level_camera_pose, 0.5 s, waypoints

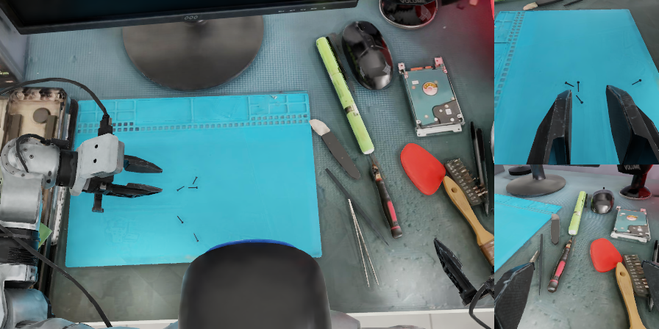R 283 741 174, -43 27 86, 90 3 43, 82. L -130 788 257, 91 42 0, 0 -1 -100, 23. Camera 851, 0 94 33, 100 0 0
R571685293457527586590503543082 L468697314591542500500499400023

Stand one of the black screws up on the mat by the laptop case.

L469702308584547473469500405022
